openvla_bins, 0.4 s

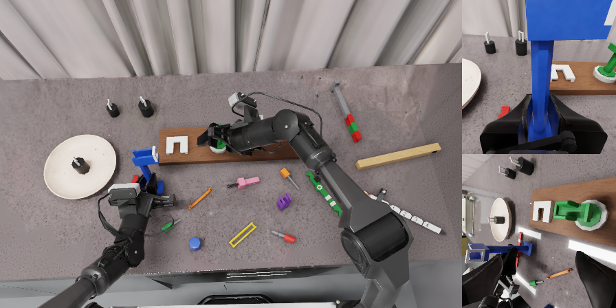R -36 -25 807, -72 15 68, 69 18 70, 90. L -210 67 844, 4 -65 76, 100 -2 -7, 18. Camera 852, 0 -45 -89

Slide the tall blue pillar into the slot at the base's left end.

128 128 128 128 128 128 231 146 113 136 129 125 131 0
